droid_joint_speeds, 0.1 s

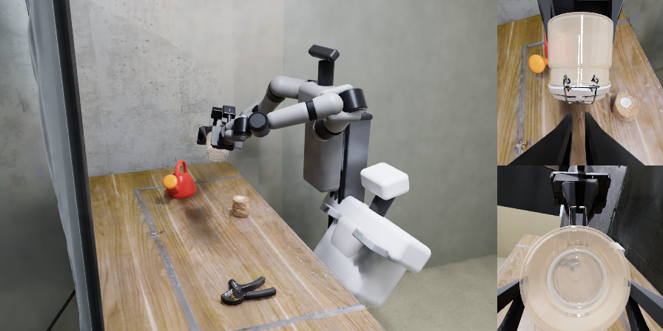R joints -9 56 -22 -129 42 -7 -43, 418 -6 294, 17 98 6, 97 -18 19, 79. L joints 28 128 49 -117 82 -14 -65, 438 115 316, -5 -82 -57, -97 19 -18, 10. Camera 942 1686 845, -34 -88 -34, -93 36 0

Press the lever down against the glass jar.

[0.00, 0.00, 0.00, 0.00, 0.00, 0.00, 0.00, 0.57, -0.43, -0.01, -0.04, -0.28, -0.33, 0.55, 0.12, 0.91]
